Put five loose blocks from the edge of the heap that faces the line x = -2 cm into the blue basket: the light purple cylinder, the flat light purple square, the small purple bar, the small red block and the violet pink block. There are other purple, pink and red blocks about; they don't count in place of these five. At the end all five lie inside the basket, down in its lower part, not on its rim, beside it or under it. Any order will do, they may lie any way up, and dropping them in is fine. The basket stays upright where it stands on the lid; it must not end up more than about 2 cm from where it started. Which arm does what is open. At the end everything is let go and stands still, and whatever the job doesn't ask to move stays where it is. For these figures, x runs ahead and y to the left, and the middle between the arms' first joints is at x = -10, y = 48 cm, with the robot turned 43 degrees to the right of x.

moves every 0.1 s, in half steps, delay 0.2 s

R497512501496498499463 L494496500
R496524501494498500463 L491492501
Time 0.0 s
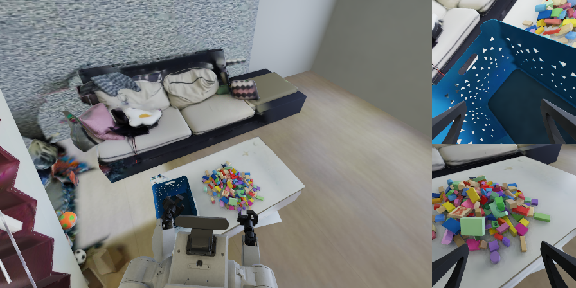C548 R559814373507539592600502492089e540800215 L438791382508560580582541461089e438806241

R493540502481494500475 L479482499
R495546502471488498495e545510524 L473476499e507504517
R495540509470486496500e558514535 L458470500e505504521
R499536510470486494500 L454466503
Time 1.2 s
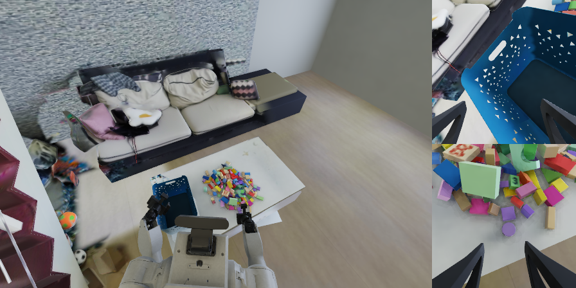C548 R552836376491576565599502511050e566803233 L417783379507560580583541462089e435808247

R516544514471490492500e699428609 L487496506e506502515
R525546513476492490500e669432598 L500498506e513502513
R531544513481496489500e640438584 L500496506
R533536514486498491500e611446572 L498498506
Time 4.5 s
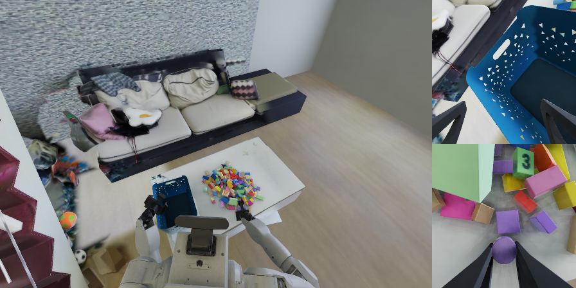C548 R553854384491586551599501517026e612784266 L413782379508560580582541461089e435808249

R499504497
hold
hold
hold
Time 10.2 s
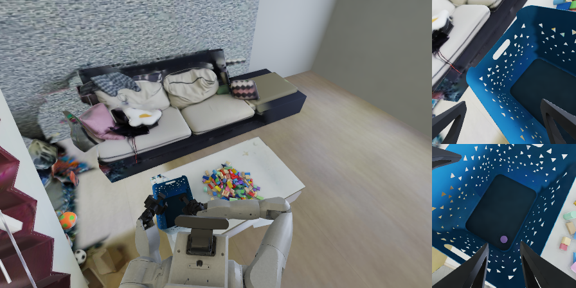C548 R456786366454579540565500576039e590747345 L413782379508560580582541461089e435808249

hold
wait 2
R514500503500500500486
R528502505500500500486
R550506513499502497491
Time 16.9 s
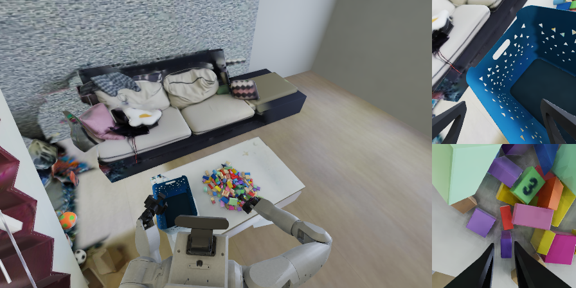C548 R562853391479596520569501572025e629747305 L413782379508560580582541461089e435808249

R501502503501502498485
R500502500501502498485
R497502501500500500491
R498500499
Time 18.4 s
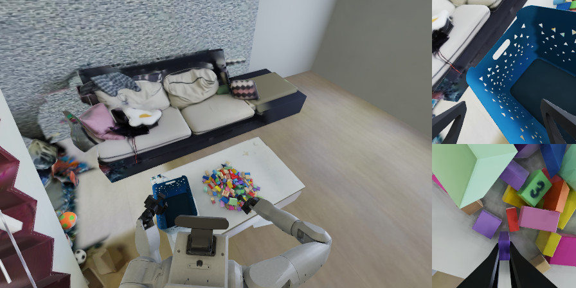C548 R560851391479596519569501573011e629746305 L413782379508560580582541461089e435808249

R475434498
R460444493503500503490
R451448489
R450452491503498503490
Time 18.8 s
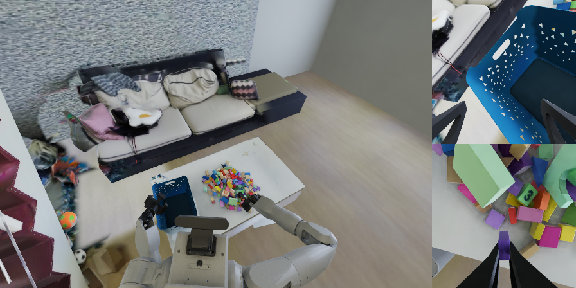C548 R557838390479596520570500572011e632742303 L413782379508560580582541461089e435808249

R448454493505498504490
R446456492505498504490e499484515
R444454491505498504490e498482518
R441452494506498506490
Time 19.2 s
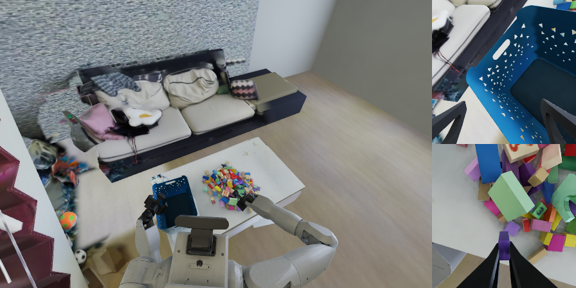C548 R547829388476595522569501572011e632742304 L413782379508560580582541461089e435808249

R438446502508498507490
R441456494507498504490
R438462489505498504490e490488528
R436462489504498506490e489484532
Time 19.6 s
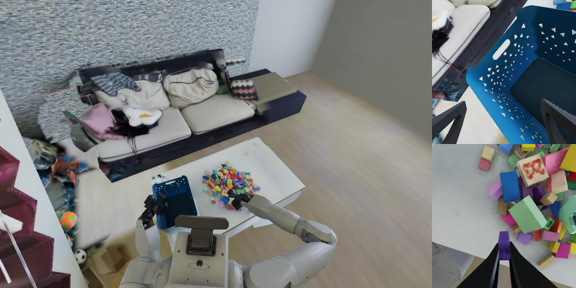C548 R536820387473593525569501572011e631740307 L413782379508560580582541461089e435808249

R436456495506498506490
R435446505509498505490
R436456497507498504490
R432464489504496506490e481492536
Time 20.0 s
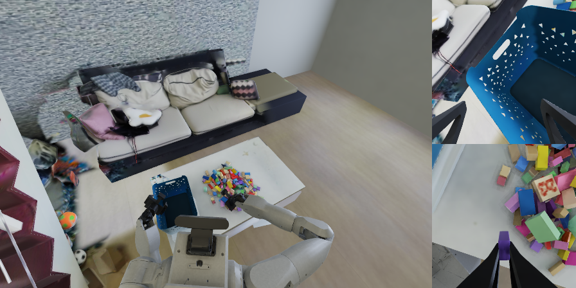C548 R524813385470591527569501573011e629739311 L413782379508560580582541461089e435808249

R434466488504496506490e480486540
R436458497507498504490
R434452502509500505490
R430460493506498506490
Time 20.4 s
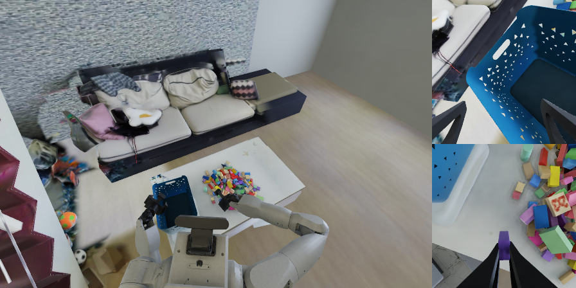C548 R512807382466590529567501574011e625739317 L413782379508560580582541461089e435808249

R430466489504496506490e471492541
R432468487504498506490e470488545
R434462494507498504490
R430458499509498505490
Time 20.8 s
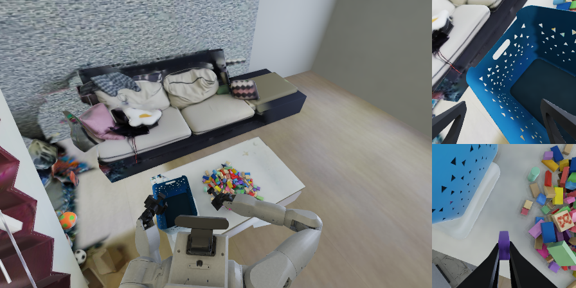C548 R500800381463587532567501574011e620740324 L413782379508560580582541461089e435808249

R430466493506498506490
R428468488504498506490
R430470489504498506490e457492544
R427472490504496506490e455488546
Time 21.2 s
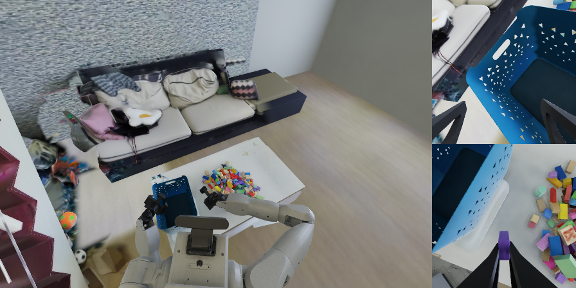C548 R487793381460585535567500575011e613739332 L413782379508560580582541461089e435808249

R429468490507496504490
R429468497509498505490
R427476490504498506490
R431482487
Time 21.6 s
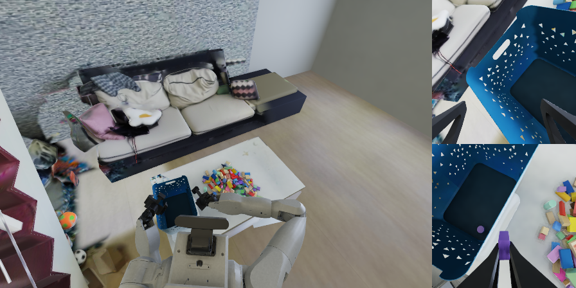C548 R474788378457582537565500576011e604739339 L413782379508560580582541461089e435808249

R441484494503500503490e452488536
R451490494e459482532
R465492498
R471490505
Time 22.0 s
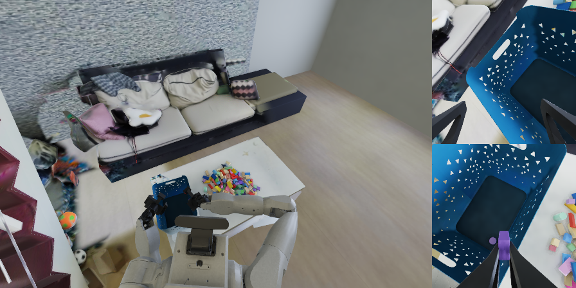C548 R461785376454580538565501576011e595740346 L413782379508560580582541461089e435808249

R477498500
R481500500
R483500500
R485500501e485488512
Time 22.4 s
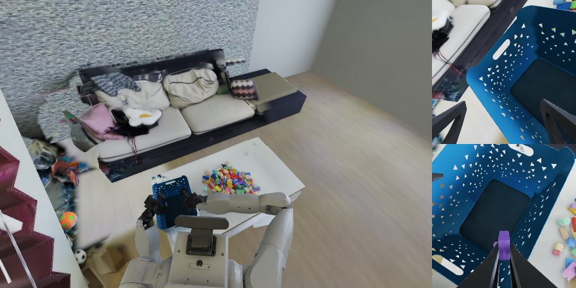C548 R456784375454580539565500576011e589739349 L413782379508560580582541461089e435808249

R485500499e485488512
R489498501
R492496504502500501527
R494498504502502501527
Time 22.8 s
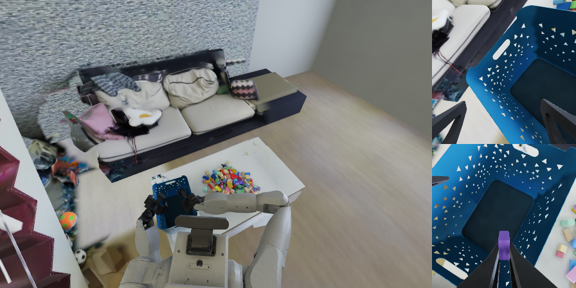C548 R453785375454580538565501576011e587738351 L413782379508560580582541461089e435808249

R497498503502502501523
R499500504502500501506
hold
hold
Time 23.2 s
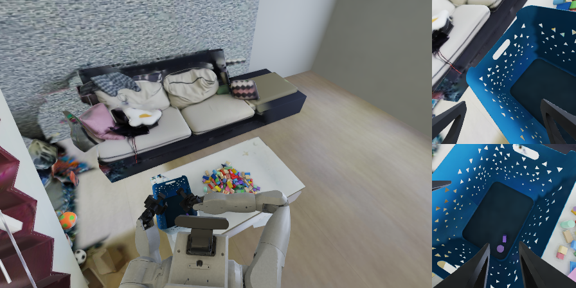C548 R452785375454580539565500576036e585738351 L413782379508560580582541461089e435808249

hold
hold
hold
R514500503
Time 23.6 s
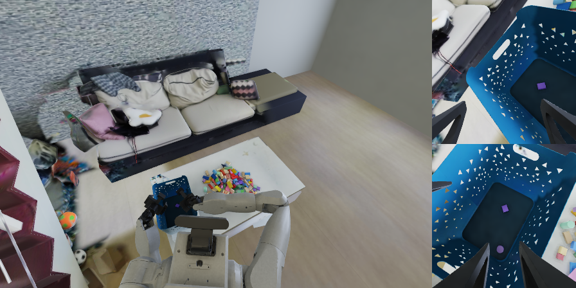C548 R452785375454579539565500576036e586738351 L413782379508560580582541461089e435808249

R528502503
R554506508498504499500
R573512510497508497500
R580518508495510496500
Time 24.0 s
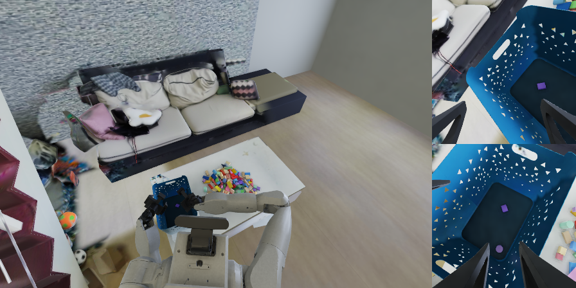C548 R454784375453579539565501576036e588738350 L413782379508560580582541461089e435808249

R578520506495510496500
R575522503493512496500
R575526505493512496500
R573530504493512496500e548514457
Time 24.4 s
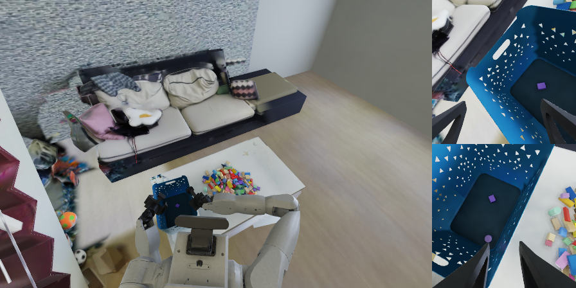C548 R468787378457581540569501572036e599736344 L413782379508560580582541461089e435808249

R573532504491514495500e547516455
R574534500491514495500
R571534501493512496500
R571532503493512496500
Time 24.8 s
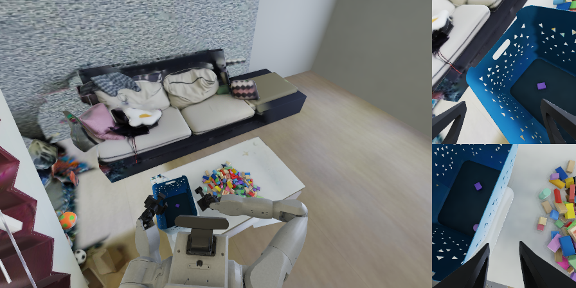C548 R481793378463584539575502566036e608738337 L413782379508560580582541461089e435808249

R571534503493514496500
R570538501493514496500
R570538501491514495500
R569538503491514495500e533514454
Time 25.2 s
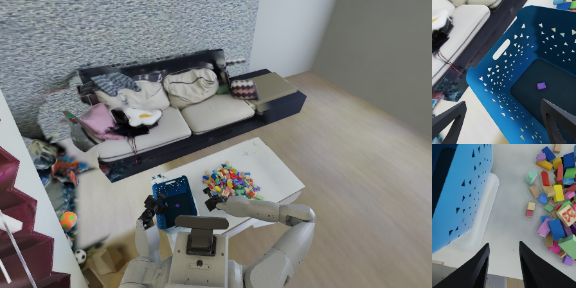C548 R494798379469587539581502559036e615738330 L413782379508560580582541461089e435808249

R570538507493514496500e531516454
R570544501493512496500
R570548499491512495500
R567542502493514496500
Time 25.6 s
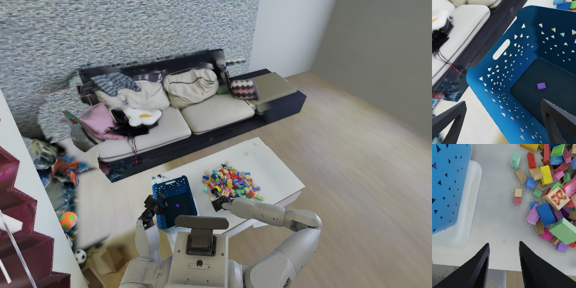C548 R507805380474589537586503552036e621740323 L413782379508560580582541461089e435808249

R566542506493514496500
R564544503493512496500
R564546503491514495500e517514463
R564546503493514496500e515516463
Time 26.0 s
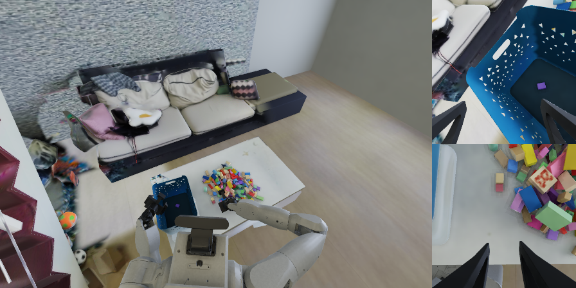C548 R519813381480592535590502544036e626740316 L413782379508560580582541461089e435808249

R564550499492514497500
R565554497491512495500
R563550503491512495500
R558550505493512496500
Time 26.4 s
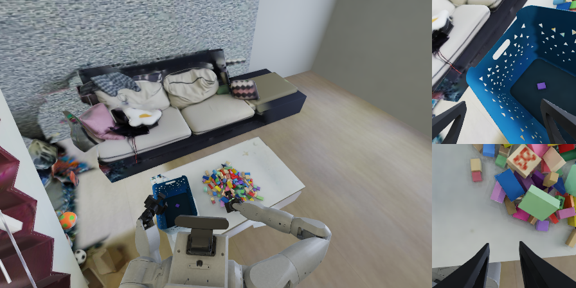C548 R531821382486594532593502536036e628742311 L413782379508560580582541461089e435808249

R556550504493512496500
R554554504493510496500e503520478
R551556505494508498500e502522475
R533540497496506499500
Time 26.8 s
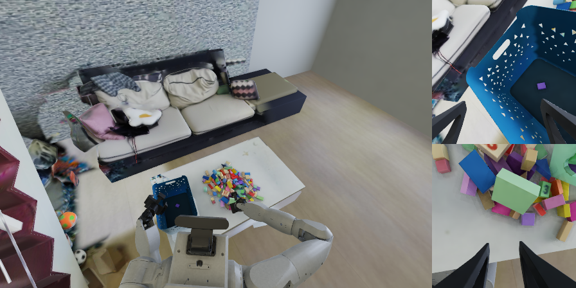C548 R542831384491595529596500529036e630743308 L413782379508560580582541461089e435808249

R528540493
R525536502
R525538507
R518524504
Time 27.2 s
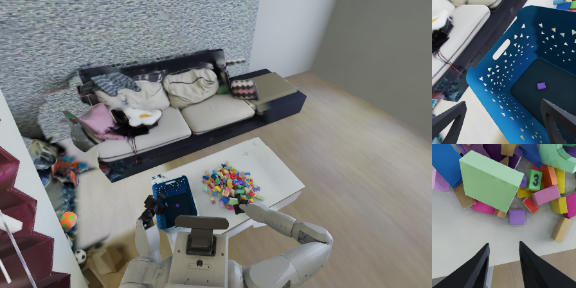C548 R548838385493596528597500526036e630746305 L413782379508560580582541461089e435808249

R507522498
R504520501
R503524503e493518496
R502522501e493520496
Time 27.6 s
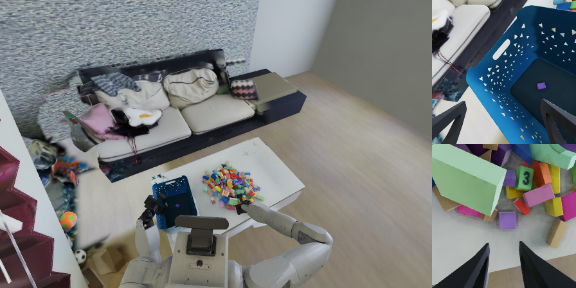C548 R552843386493596528597500525036e630746304 L413782379508560580582541461089e435808249

R499520497
R499520496
R501516503
R499514502
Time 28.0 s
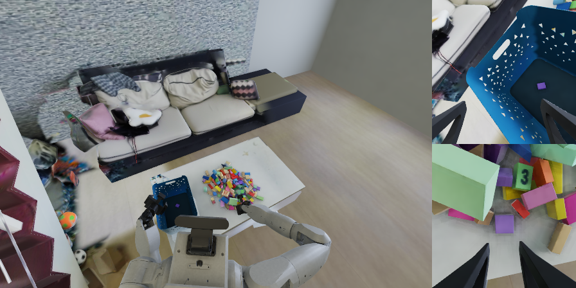C548 R553847387493596528597500524036e629749304 L413782379508560580582541461089e435808249

R496510499
R497506497
R497504497
R497502497
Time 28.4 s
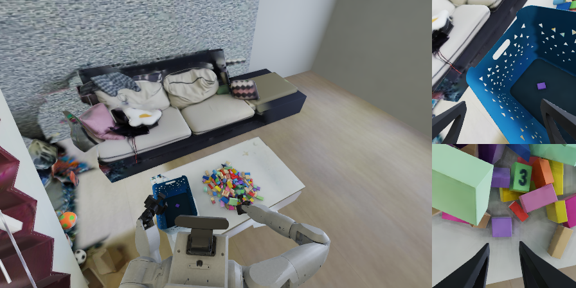C548 R554849387493596528597499525036e628750304 L413782379508560580582541461089e435808249

R497502497
R497502497
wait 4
R499512504
R497520508
R498520506
R499516504
R500514506
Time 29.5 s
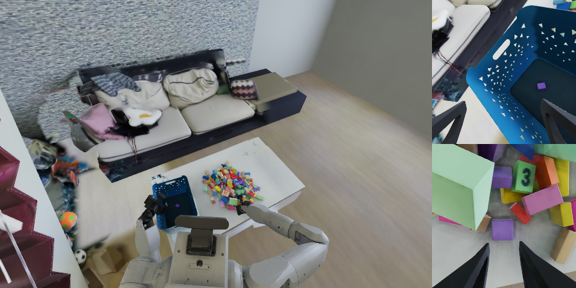C548 R553851388493596528597500525036e627751305 L413782379508560580582541461089e435808249

R502516507
R501512504
R499512504
R500514506
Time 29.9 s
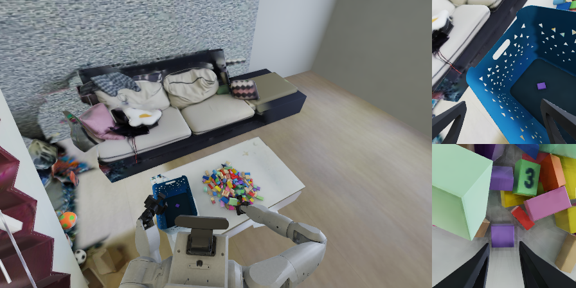C548 R553854389493596528597500525036e626752306 L413782379508560580582541461089e435808249

R501510504e493514496
R499506502e496512494
R501504498499502502488
R501504496498500499488
